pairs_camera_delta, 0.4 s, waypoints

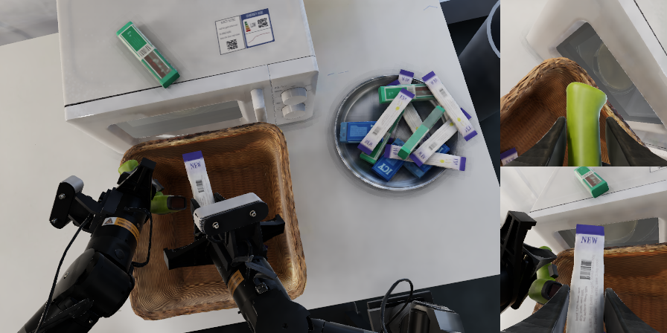R -60 56 592, -45 -56 69, 89 -21 40, 29. L -178 23 663, -1 -50 86, 47 -77 -44, 31. Camera 889, -10 -21 -97

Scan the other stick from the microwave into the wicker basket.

R: position x=+11 y=+20 z=+8 rotation rx=+1.0 ry=+1.6 rz=+1.0 grip=-4 | L: position x=+0 y=+0 z=+0 grip=-31
